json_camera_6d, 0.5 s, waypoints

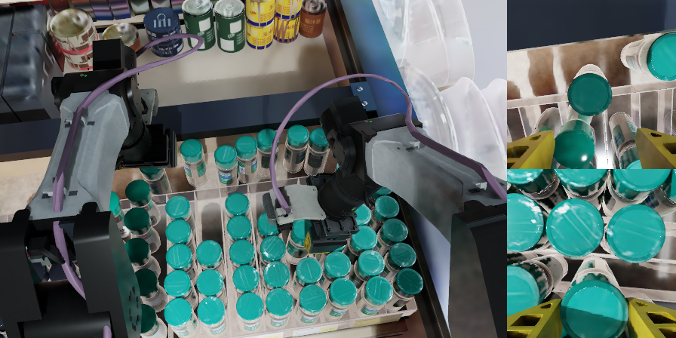R 84 95 715, -37 54 76, -22 -84 49, 41. L -179 -15 749, 0 29 96, 100 -5 2, 56. Camera 801, 0 -51 -86
{"right": {"position": [0.084, 0.095, 0.715], "rotation": [-0.903, -0.011, -0.430, -0.224, -0.841, 0.493], "gripper": 0.041}, "left": {"position": [-0.179, -0.015, 0.749], "rotation": [-0.050, -0.956, 0.288, 0.999, -0.047, 0.016], "gripper": 0.056}}

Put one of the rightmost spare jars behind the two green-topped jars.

{"right": {"position": [0.086, 0.110, 0.744], "rotation": [-0.904, -0.013, -0.427, -0.229, -0.829, 0.510], "gripper": 0.028}, "left": {"position": [-0.179, -0.016, 0.749], "rotation": [-0.050, -0.955, 0.292, 0.999, -0.048, 0.015], "gripper": 0.055}}
